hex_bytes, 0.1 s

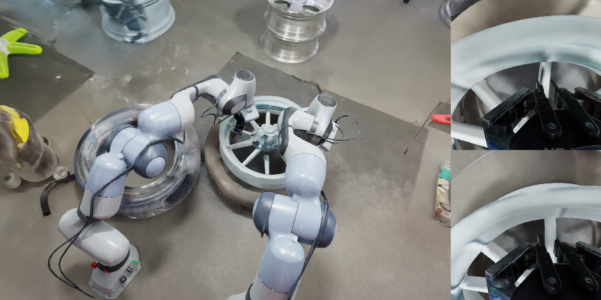R 325 1151 726, -9 100 3, -44 -1 -90, 17. L 74 1155 829, -1 100 -2, 34 2 94, 17. Camera 1337, 0 85 53, 100 0 0

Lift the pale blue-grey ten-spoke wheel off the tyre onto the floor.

802804807800800800FFF800800800800800800FFE
